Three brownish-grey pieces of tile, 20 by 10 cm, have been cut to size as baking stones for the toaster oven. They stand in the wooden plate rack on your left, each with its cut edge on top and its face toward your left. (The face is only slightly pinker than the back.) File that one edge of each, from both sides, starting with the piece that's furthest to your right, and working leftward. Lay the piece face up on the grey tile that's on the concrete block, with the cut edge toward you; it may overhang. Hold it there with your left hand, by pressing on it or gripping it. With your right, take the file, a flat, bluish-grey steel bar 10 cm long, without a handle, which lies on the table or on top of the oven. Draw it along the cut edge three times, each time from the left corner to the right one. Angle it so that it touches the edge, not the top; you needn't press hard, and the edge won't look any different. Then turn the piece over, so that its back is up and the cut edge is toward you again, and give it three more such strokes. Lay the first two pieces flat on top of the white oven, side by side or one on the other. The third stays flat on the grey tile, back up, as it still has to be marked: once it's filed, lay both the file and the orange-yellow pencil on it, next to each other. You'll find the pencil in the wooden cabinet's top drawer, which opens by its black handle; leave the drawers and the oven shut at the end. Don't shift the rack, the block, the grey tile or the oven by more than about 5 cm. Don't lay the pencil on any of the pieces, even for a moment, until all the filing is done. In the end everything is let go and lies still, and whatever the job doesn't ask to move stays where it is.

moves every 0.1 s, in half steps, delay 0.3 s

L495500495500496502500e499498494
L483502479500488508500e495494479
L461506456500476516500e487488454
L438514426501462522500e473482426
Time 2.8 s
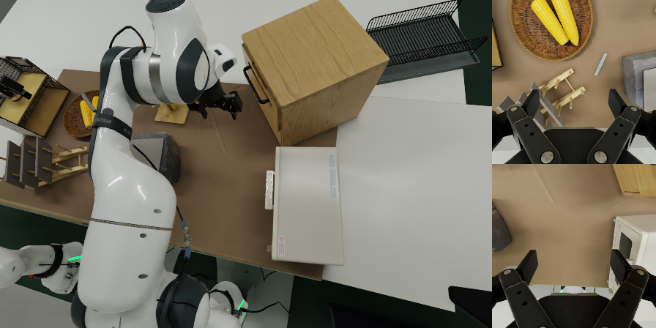C568 R459648341501600497599498486088e441601227 L275645380501600503597500476088e253601263

L419524398502454526500e450478399
L406542378502448526500e423480382
L400568369503446524500e392488381
L406602370502450518500e366500393
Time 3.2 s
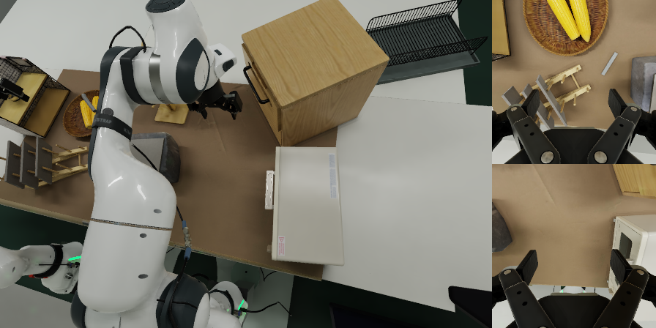C568 R459648341501600497599498486088e441601227 L268646376493600502599508487088e252600260

L423632380501456512500e349512414
L448654393500466508500e344524438
L475658409501476504500e349534461
L499640426500486500500e366536480
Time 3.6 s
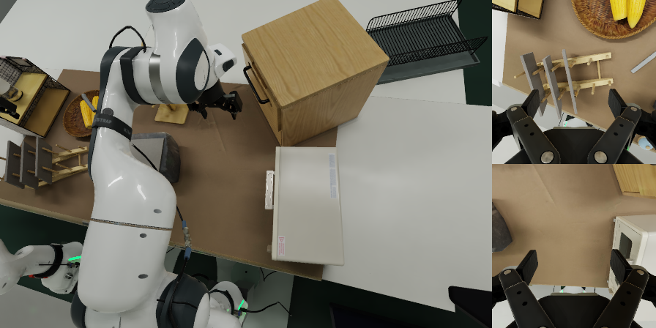C568 R459648341501600497599498486088e441601227 L252654361476597497596524515088e242598248

L512602446503492497500e392534488
L517558469505498495500e422526491
L515526486507500494500
L512508497507500494500
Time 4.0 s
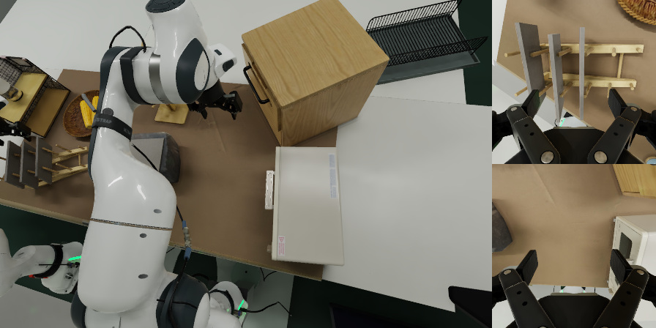C568 R459648341501600497599498486088e441601227 L245675348471595490591531527088e226600243

L507502503507500494500
L507502504507500494500
L505502505507500496500
L506502501505500497500
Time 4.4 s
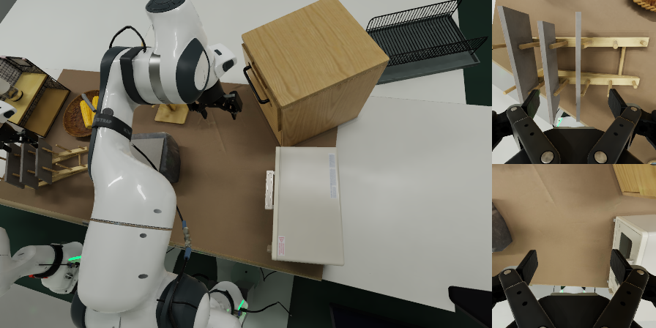C568 R459648341501600497599498486088e441601227 L246680345471595489591531527088e221602242

L504502499
hold
hold
R495502503e499500502
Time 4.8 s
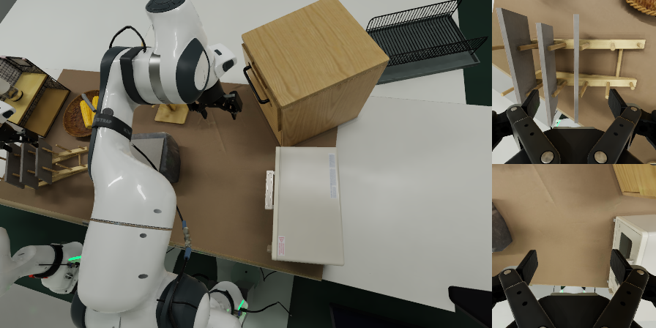C568 R459648341501600497599498486088e441601227 L247681345472596492592529528088e218603242

R477508516e496502507
R448516533504502499500e488506517
R414528553506504499500e480510527
R377536572510506498500e467516536
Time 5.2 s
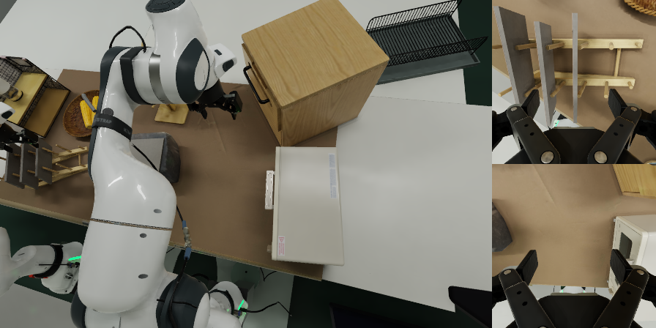C568 R459648341501600497599498486088e441601228 L247681345474596493592527528088e217604242

R344546581512508497500e457520545
R315554586512510497500e444526550
R288558584514510497500e430530551
R263560578516510496500e417536550
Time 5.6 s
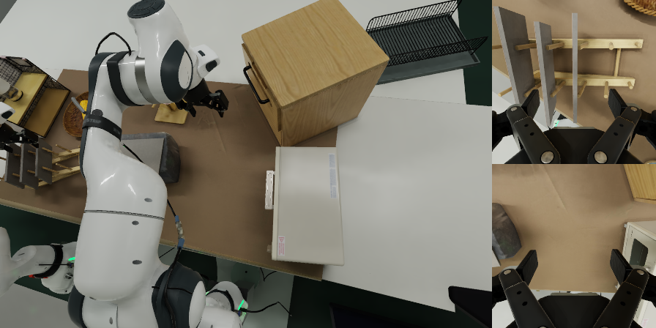C568 R445652348502600499599498486088e438602230 L247681345474596493592527528088e217604242

R242560566520510497500e403540543
R224558550522510497500e393542533
R215554529524510498500e384546523
R303532519518508500500e417536515
